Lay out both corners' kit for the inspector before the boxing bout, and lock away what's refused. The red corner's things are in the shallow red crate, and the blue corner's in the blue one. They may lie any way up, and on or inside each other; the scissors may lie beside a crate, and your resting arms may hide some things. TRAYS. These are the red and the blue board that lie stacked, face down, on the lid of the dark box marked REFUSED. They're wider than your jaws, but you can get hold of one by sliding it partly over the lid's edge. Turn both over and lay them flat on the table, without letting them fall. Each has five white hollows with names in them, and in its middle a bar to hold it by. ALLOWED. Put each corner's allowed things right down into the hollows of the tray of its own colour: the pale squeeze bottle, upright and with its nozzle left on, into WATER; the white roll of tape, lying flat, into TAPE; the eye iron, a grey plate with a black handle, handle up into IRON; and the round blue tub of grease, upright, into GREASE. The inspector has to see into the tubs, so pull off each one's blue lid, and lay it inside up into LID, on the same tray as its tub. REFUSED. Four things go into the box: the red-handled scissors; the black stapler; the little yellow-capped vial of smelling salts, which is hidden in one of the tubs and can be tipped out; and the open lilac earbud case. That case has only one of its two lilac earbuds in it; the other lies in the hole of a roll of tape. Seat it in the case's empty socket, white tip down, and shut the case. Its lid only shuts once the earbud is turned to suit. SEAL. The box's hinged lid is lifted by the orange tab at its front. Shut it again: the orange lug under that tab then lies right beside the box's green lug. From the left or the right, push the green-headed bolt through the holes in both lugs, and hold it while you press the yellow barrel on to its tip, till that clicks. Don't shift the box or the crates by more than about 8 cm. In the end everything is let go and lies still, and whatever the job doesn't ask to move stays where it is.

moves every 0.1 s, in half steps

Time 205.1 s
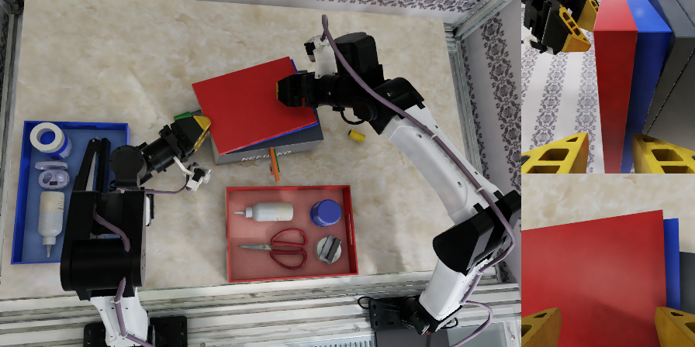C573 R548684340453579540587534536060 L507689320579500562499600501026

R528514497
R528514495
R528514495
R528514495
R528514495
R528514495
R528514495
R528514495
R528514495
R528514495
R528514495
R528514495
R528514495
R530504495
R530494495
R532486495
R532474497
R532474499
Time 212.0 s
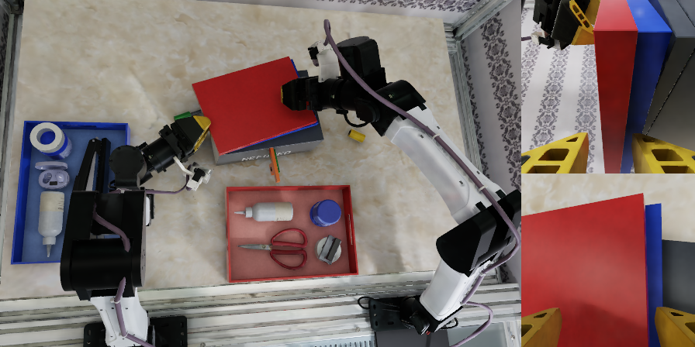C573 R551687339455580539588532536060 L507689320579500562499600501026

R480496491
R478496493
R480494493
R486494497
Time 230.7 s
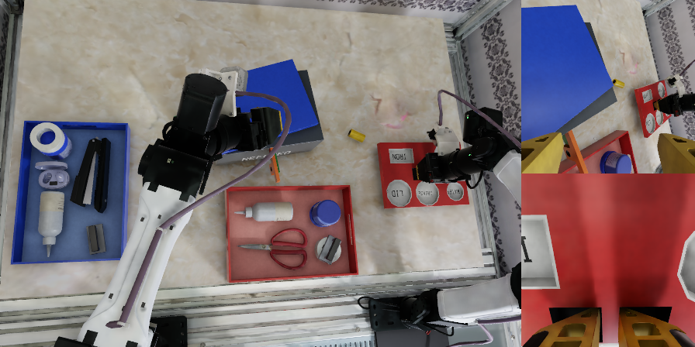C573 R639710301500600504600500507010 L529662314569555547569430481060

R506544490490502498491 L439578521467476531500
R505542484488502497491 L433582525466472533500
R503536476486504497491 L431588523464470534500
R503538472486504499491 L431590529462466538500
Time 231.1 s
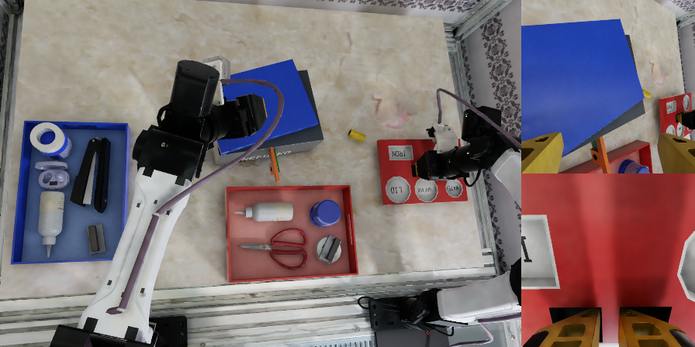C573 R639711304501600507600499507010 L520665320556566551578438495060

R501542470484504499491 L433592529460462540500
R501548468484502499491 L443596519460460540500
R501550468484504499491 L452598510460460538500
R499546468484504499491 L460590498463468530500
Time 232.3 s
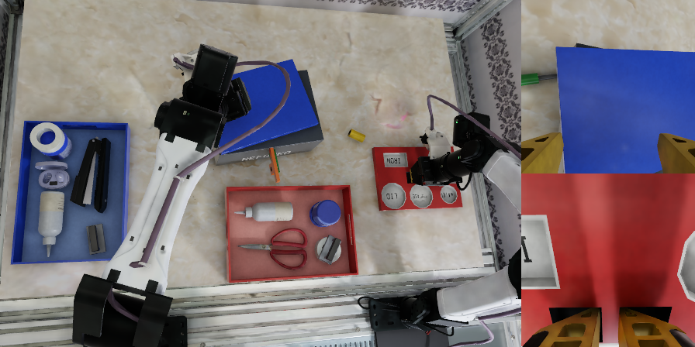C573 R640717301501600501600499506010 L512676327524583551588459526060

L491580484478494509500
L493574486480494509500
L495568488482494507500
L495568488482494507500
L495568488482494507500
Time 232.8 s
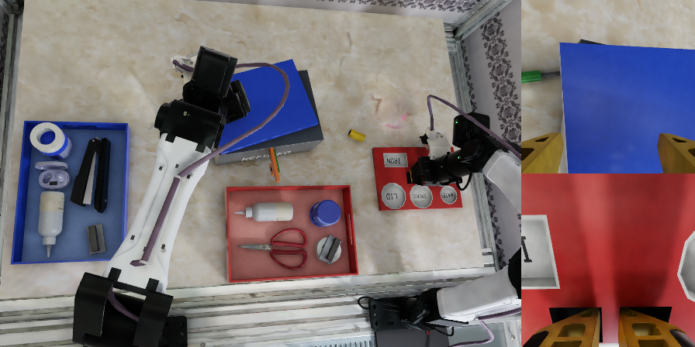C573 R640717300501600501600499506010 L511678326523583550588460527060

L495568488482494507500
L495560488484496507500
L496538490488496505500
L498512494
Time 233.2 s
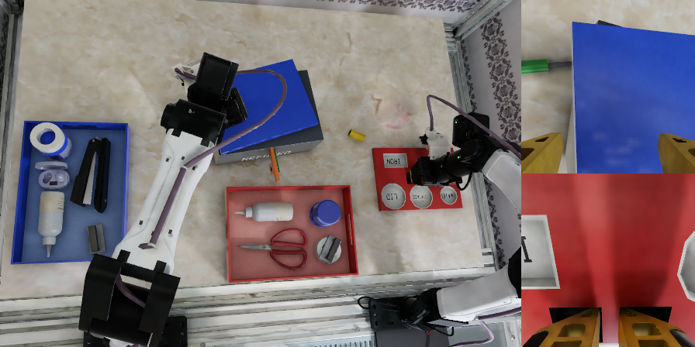C573 R640718300501600500600499506010 L511686325520587544588464531060

L498500496
L498498496
L498498496
L498498496
L498498496
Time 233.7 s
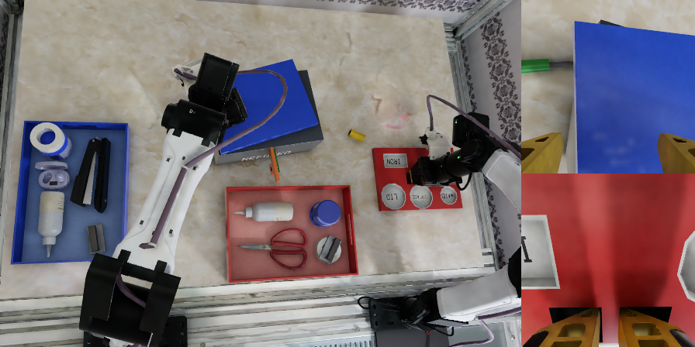C573 R640718300501600500600499506010 L511686325519588544588465532060

L500498496
hold
hold
L500494502
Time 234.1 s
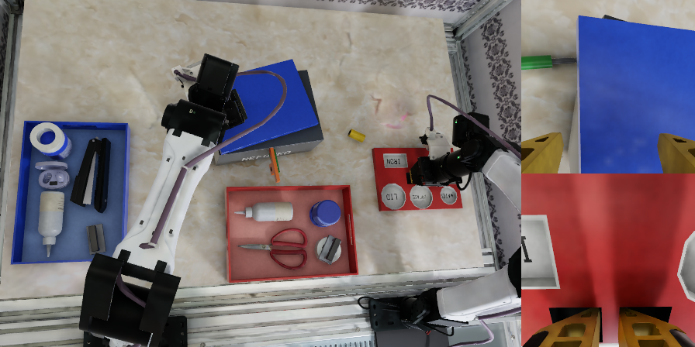C573 R640718300501600500600499506010 L511686324519588543588466532060

L502494502
L502494504
L502494504
L502496504
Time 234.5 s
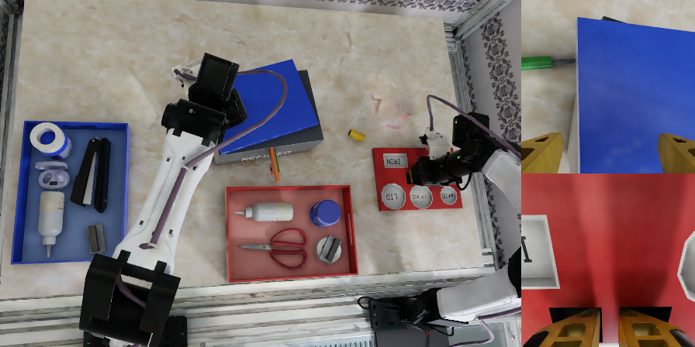C573 R640718300501600500600499506010 L511686324519588543588465532060

hold
R500498500500500500514 L500498502
R500498500500500500513
R500478500500500500511
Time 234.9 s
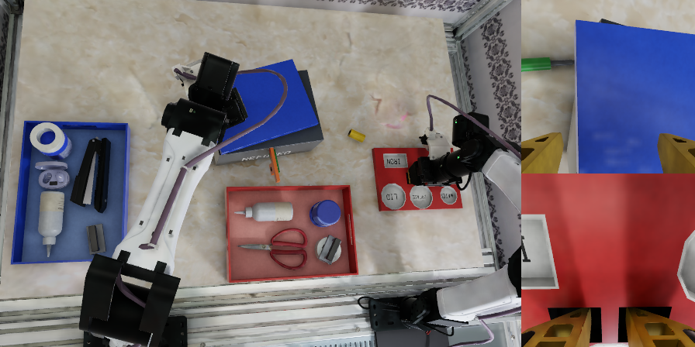C573 R640718300502600500600498506021 L511685325519588544588465532060

R500456500
R498448502510492500500
R498448504518486499500
R494450504530476499500
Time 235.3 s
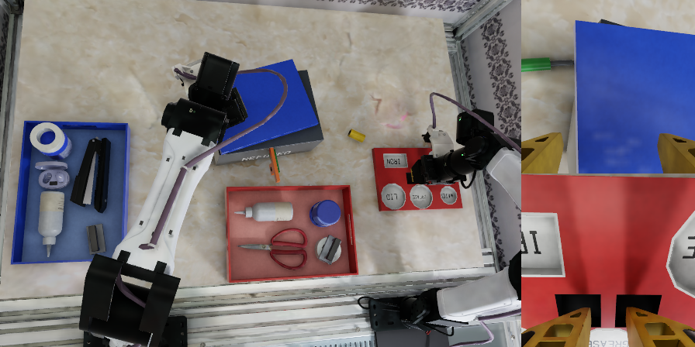C573 R640714300502600501600498509021 L511685325519588544588465532060

R492452506538468498500
R483460513544462498500
R481462527548458498500
R474462539552456498508
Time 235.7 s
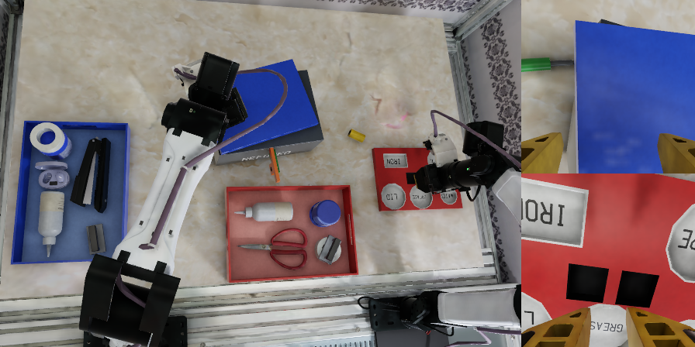C573 R639710298503599514597493524023 L511685325519588544588465532060

R470460547554456500508
R464458550556456501505
R458456554558454503500
R451456556558454503500
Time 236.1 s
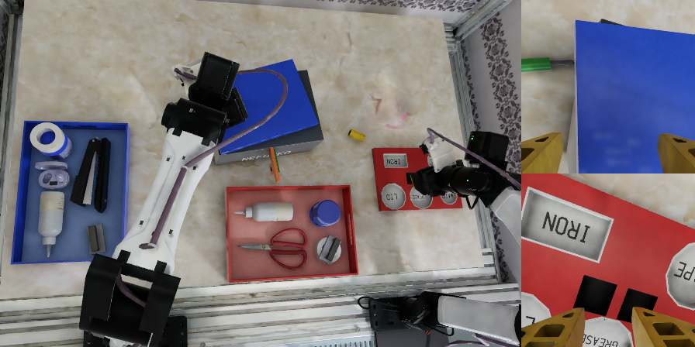C573 R636708301500595532591486540029 L511686325519588544588465532060

R449454558560452503500
R445452562560452501500
R441448561562452501500
R439444565562452501500
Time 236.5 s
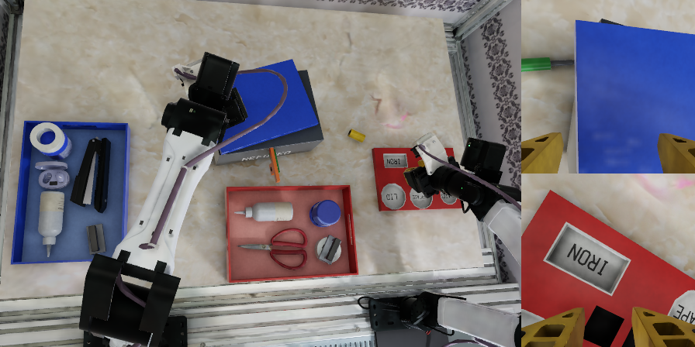C573 R632708305494589546582479553029 L511686325519588544588465532060

R437442563564452501500
R435438565564452503500
R433436563566452503500
R431434565566450503500
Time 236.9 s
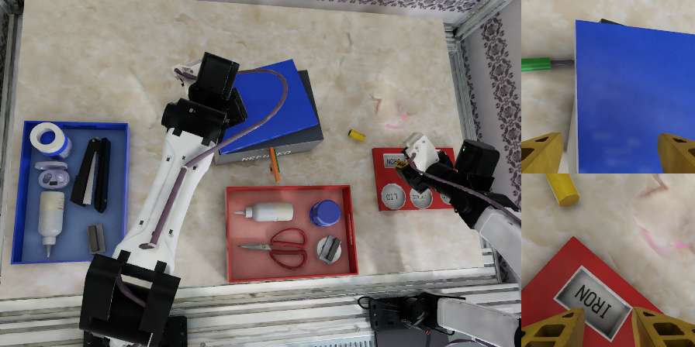C573 R624706311482577561569466563029 L511686325519588544588465532060

R429434563566450501500
R425440561564450501500
R423448557562450501500
R424452551560450503500
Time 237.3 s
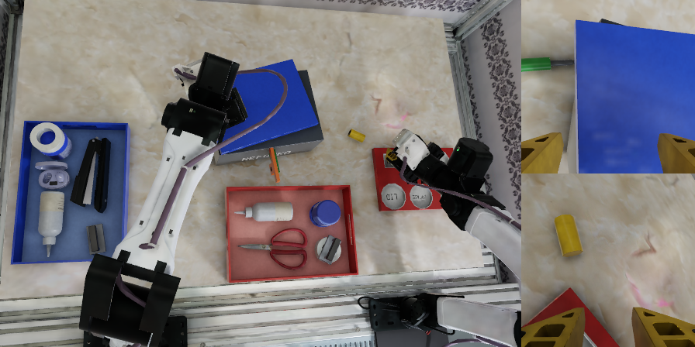C573 R617704319470564571556451567029 L511686325519588544588465532060

R424448551560450503500
R424442549562450501500
R422440545562448501500
R422436543564448501500
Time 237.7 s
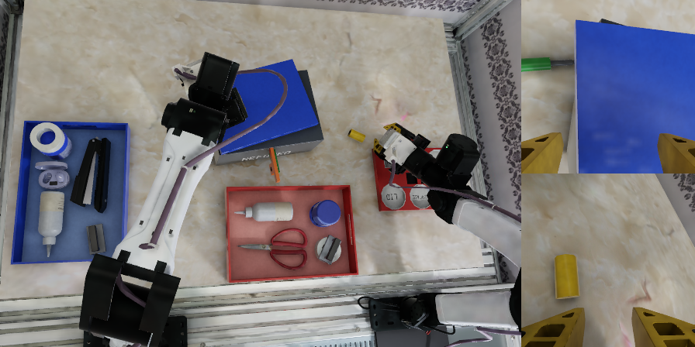C573 R609704324458553574543441568029 L511686325519588544588465532060

R422434543566448501500
R422426545568448501500
R422418547570448503500
R424416543570448503500
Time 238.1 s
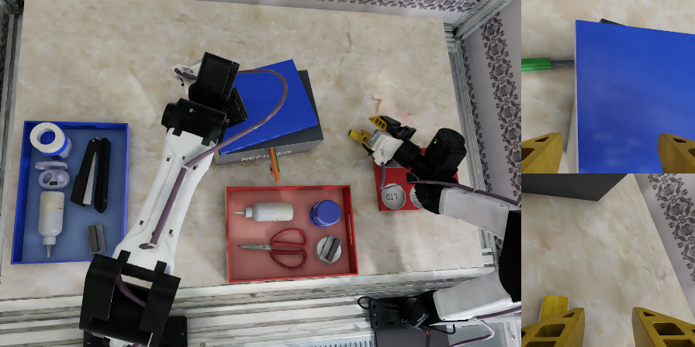C573 R600704331441538572528427562029 L511686325519588544588465532060

R424420537570448501500
R427426529568448501500
R429428523566446501500
R431432517564446501500
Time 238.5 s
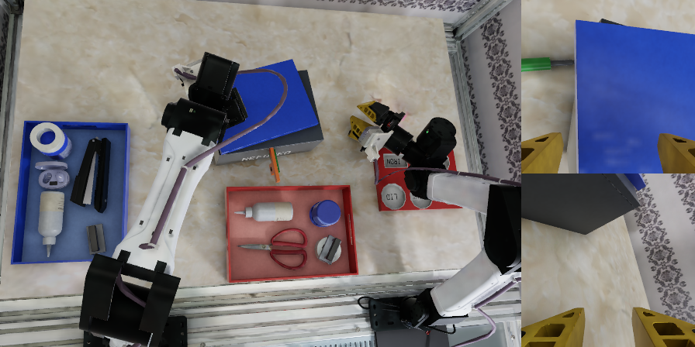C573 R592702338428523565517415549029 L511686325519588544588465532060

R433436513564446499500
R436442505562448499500
R440448499560448499500
R452454490548460500500
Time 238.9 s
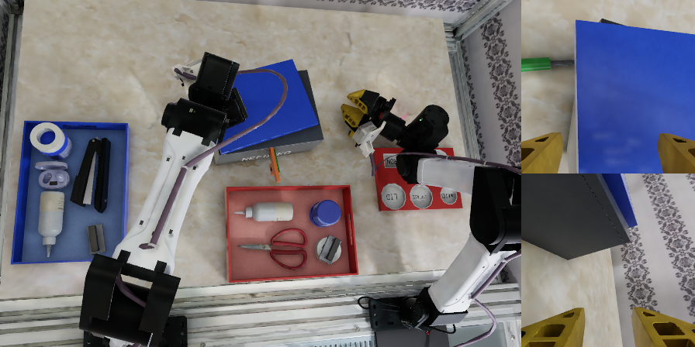C573 R585699342416511553508406533029 L511686325519588544588465532060

R458456488546462500500
R461460484542462500500
R462462488542462500500
R469468485534470500500
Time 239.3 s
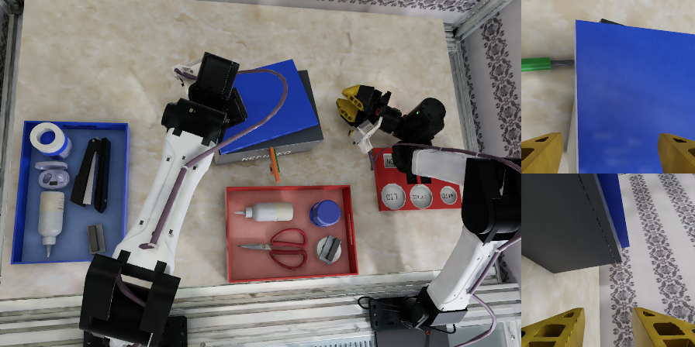C573 R582697344410505543504402521029 L511686325519588544588465532060

R471472481534470500500
R469472483534468500500
R469474485536466500500
R471476483534468500500
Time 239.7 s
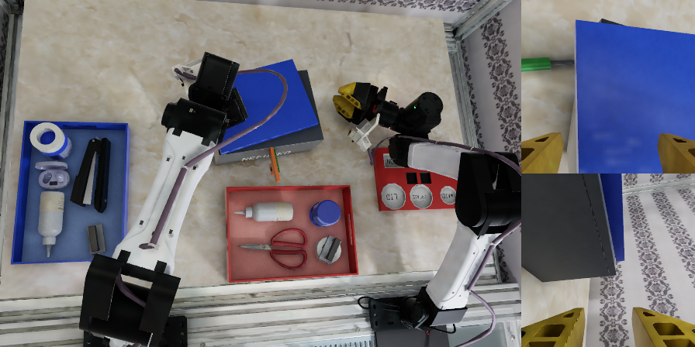C573 R579696345406502534502401511029 L511686325519588544588465532060

R475478479532472499500
R481480477526478499500
R485482479520482499500
R487482479516486499500
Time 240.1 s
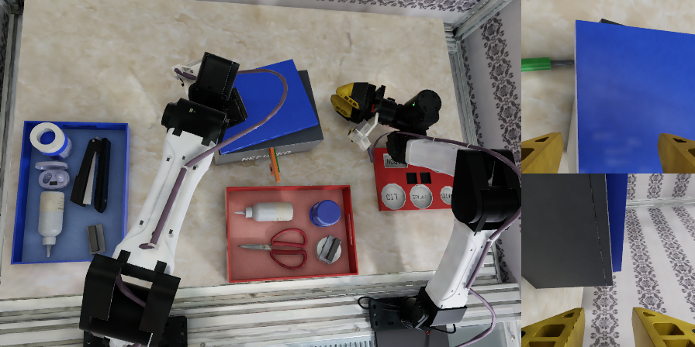C573 R578696344404500528501400504029 L511686325519588544588465532060

R487482483514488501500
R489484483512490501500
R491484488510492500500
R494488492508494500500
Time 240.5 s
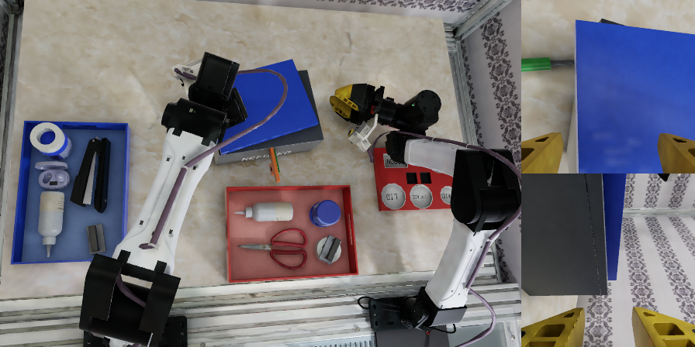C573 R576694343403499524501400500029 L511686325519588544588465532060

R498492496
R500494500
hold
hold
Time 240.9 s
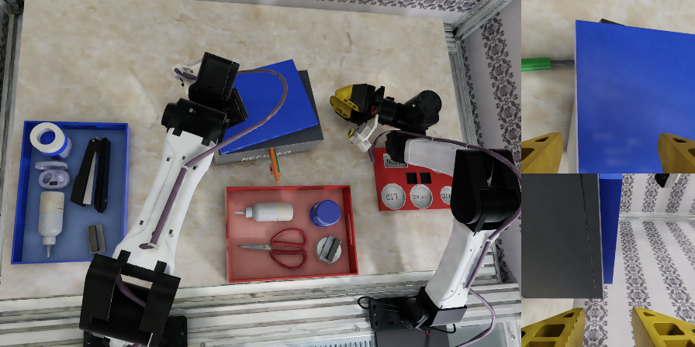C573 R576693342403498523501400498029 L511686325519588544588465532060

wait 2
R490500504 L502506500
R478498505 L502510500
R470500507 L502514500
R470502509 L502516500
R477506513494504500500 L502516500
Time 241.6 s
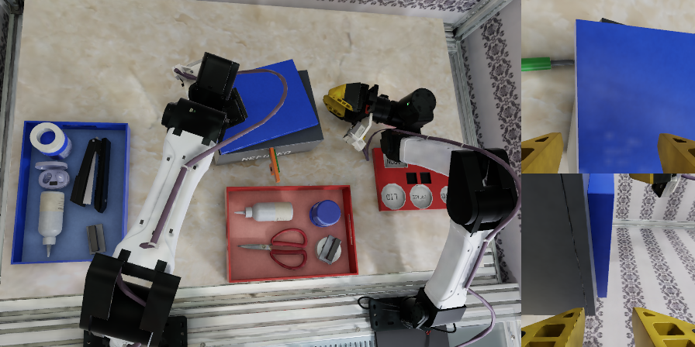C573 R571692341402497519502400495029 L511686325519588543588465532060

R485510517492506500500 L502518500
R491514518492508500500 L504518500
R489518516490508500500 L504522500
R487520513490508500500 L504526498
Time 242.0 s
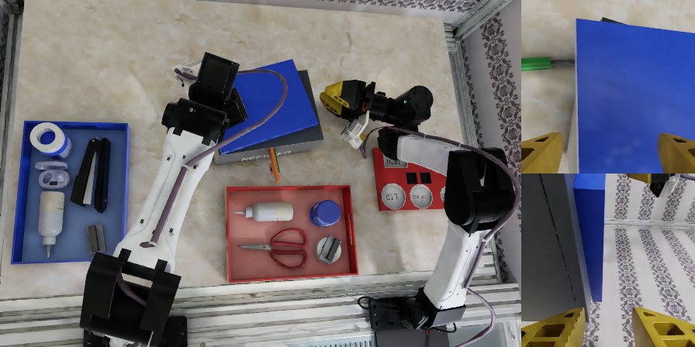C573 R569691342402497520502400495029 L511686325519588543588466532060

R485520513490506500500 L504528498
R491518514490506500500 L504524500
R497518514490508500500 L506518502
R501520512490508500500 L506514504
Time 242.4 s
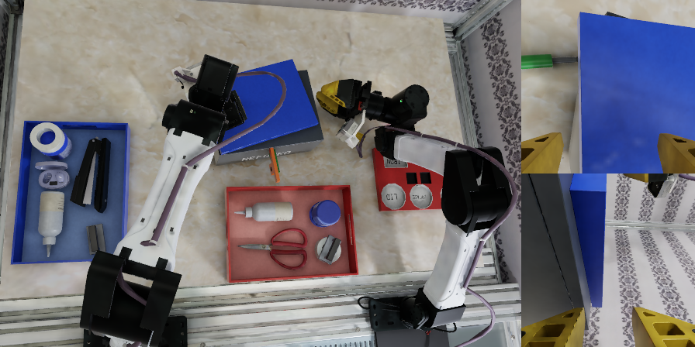C573 R567691343402497519502400494029 L511688324518589543588466533060

R503520512490508500500 L506514502
R504520510490506500500 L506514502
R504518510490506500500 L506512502
R504516508490506500500 L504506502
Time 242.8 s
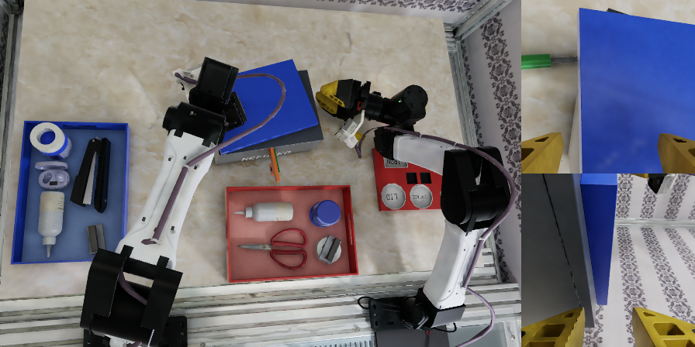C573 R567692343402497521502400496029 L511689324519588543588466532060

R502510506492504500500 L504502502
R502504504
hold
hold
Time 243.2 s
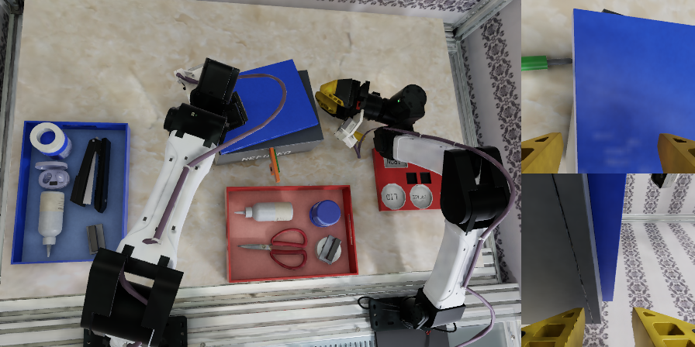C573 R567693344403498523502400499029 L511690325519588544588465532060

hold
hold
L512500503
L524500509
L537498514
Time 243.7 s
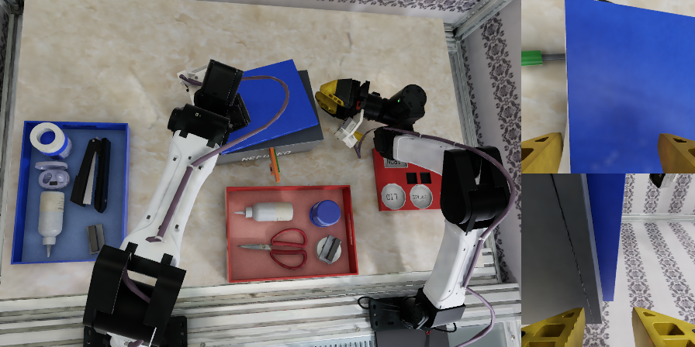C573 R567693344403498523502400500029 L514691324520589542588465532060

L541490522
L529480523506498500500
L533476524508500498500
L541474524508502496500
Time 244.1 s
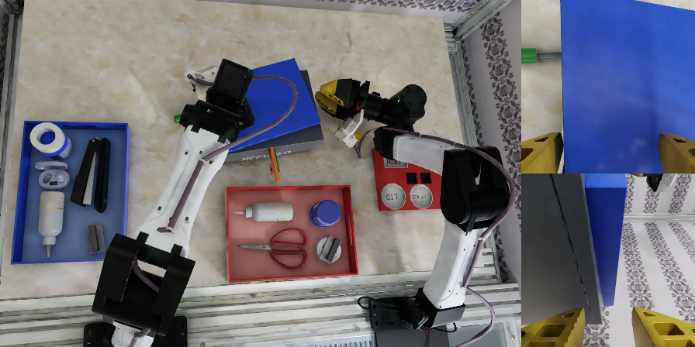C573 R567693344403498523502400500029 L515693325515590541589470535060

L549474526508504494500
L553472526508504490500
L551472524511506488500
L553472522511506488500
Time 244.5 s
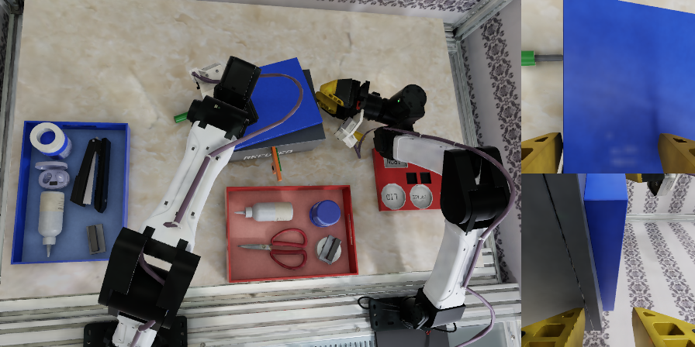C573 R567693344403498523502400500029 L516693326512590541589472536060

L557472523509506488500
L561472525509508486500
L563472525509508486500
L561472523511508484500
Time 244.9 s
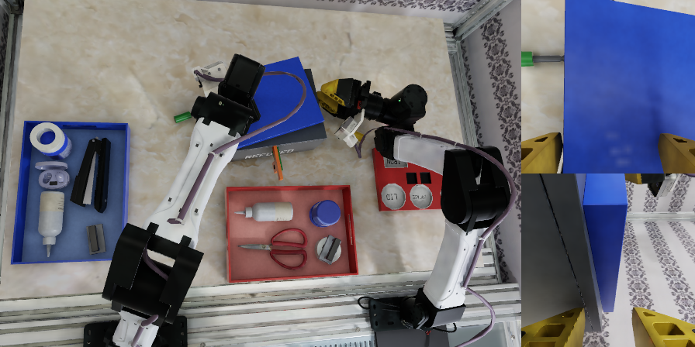C573 R568693344403498523502400500029 L517693327510591540589473537061

R496500498 L559472521511510484500
R496500498 L557472521511510484500
R496500498 L557472521511510484500
R496500498 L557472521511510484500
R496500498 L557472521513510485500
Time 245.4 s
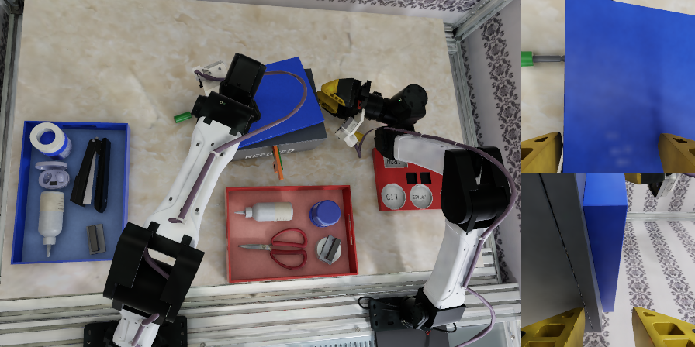C573 R568693344403498523502400500030 L517693327510591540589474537061

R496500498 L559472521513510485500
R496500498 L557472521513510485500
R496500498 L557472521513510485500
L557472521513510485500
L557472521513510485500
L557472521513510485500
L559472521511510484500
L500500500500500500500
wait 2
L506500500
R504500502 L500498498
R510500504 L494496498
R514500507502500500500 L490494498
R518500507 L490490500
R522500509 L490486500
R522500507 L490480502
R522500507 L490476502
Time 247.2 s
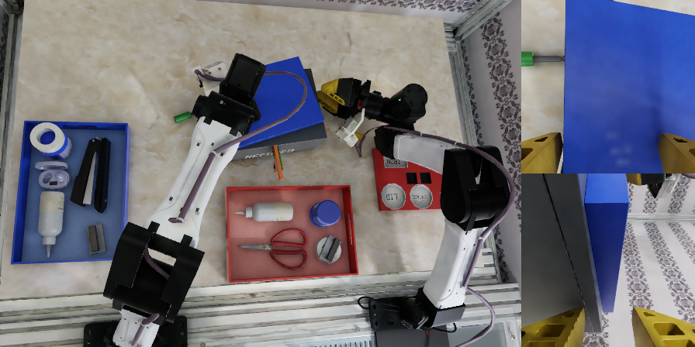C573 R568693345403498522502400499030 L517693327510591540589474537061

R522500507 L490476502
R522500507 L492476502
R522500507 L492476502
R518500505 L492476502
R516498505 L492476502
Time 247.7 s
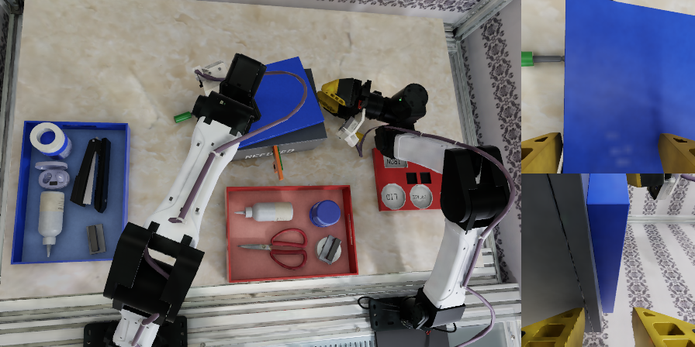C573 R569693344402498521502400499030 L517693327510591540589474537061

R514500507 L492476502
R508498504 L492478502
L492484500
L494492496
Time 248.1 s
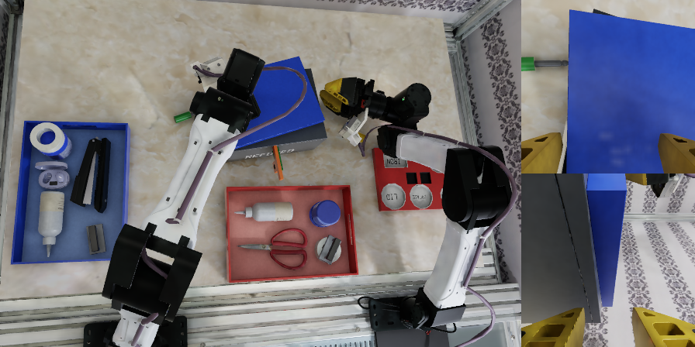C573 R570693345403498522502400499030 L516690328511591540589473537061

L496496494
L498494496
L500494498
L500494500
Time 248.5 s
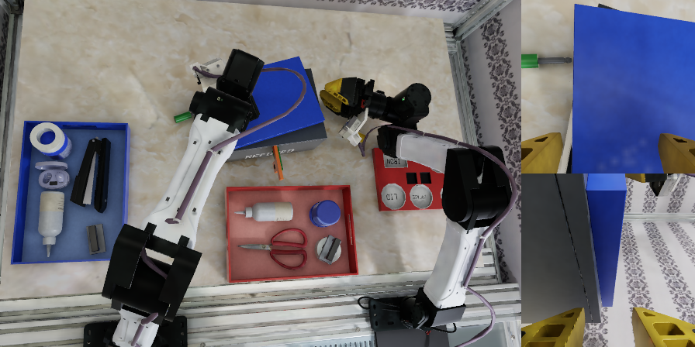C573 R570693345403498522502400499030 L516691327510591539589474537061

L500492500
L500494500
L500494500
L500494500
L500494500
L500494500
L500496500
hold
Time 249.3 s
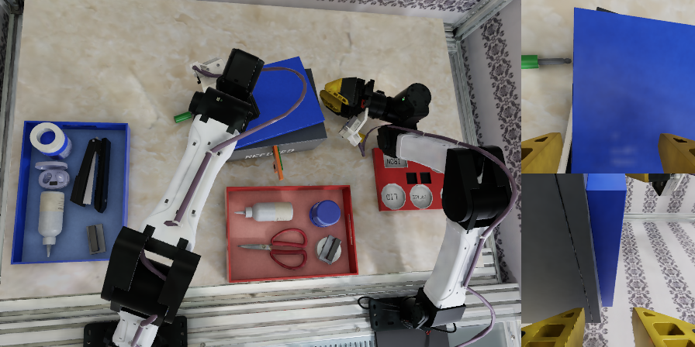C573 R570693345403498522502400499030 L516690327511591540589473537061

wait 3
L508504500
L514504503
L518502505
L520502507
L526502509
L530508507
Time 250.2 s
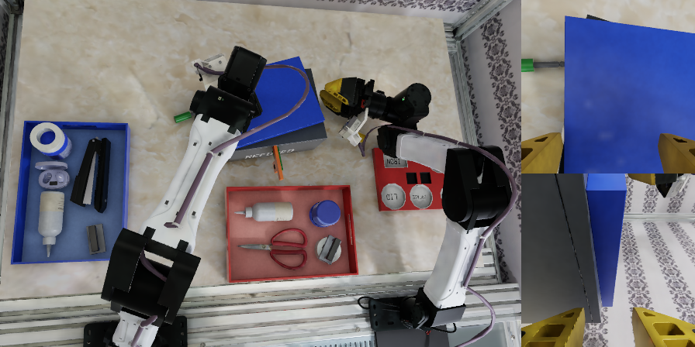C573 R570693345403498522502400499030 L518687329512590542589472535061

L532516507
L530524507492498502500
L530534507492496504500
L530542507490496506500
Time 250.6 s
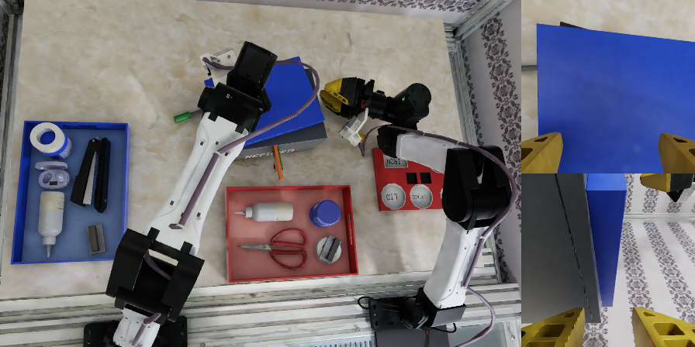C573 R570693345403498522502400499030 L522684330514589544589469534061

L530544505488496505500
L528542507490496506500
L520540505490496506500
L518540503490496508500
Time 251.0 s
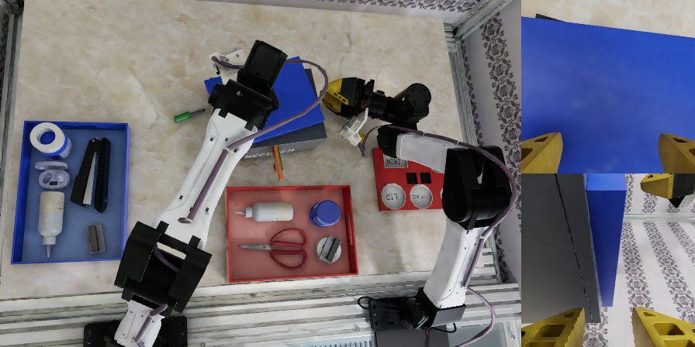C573 R570693345403498522502400499030 L525685331515589544589469534061

L518540505490496508500
L516542505492496508500
L514544503492496508500
L512544503492494508500
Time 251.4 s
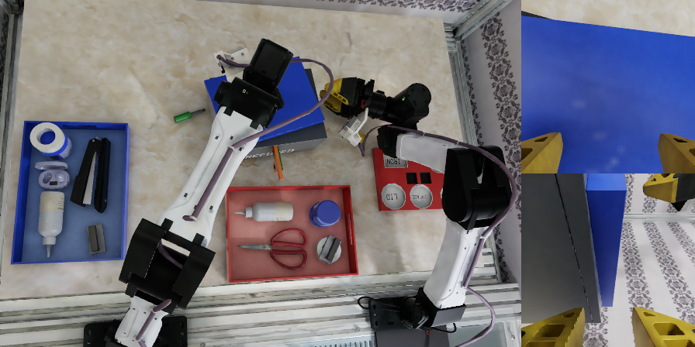C573 R570693345403498522502400499030 L528684332515589543589468534061

L510542504492494510500
L508542504492494510500
L504542502492494510500
L500542500492494510500
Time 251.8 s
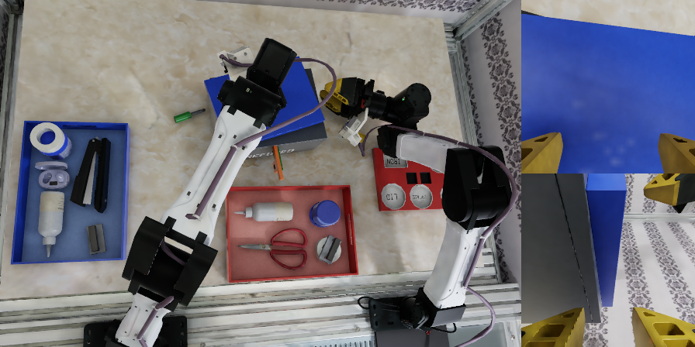C573 R570693345403498522502400499030 L529684332516589543588468534061

L500544502492496510500
L500542502492496510500
L500538500494496508500
L498524498496496506500
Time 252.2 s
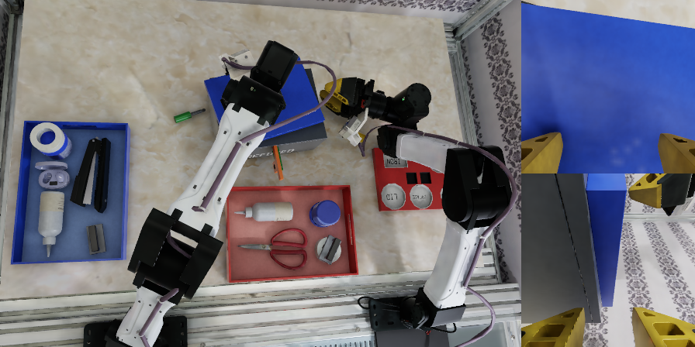C573 R570693345403498522502400499030 L529688332512590541589472536061

L498508500
L496508500
L496508500
L498508500
L498508500
L498508500
L498508498
L498508498
L498508498
L498508498
L498512498
L498518500
L498520500
L500524500
L504526500
L508526502
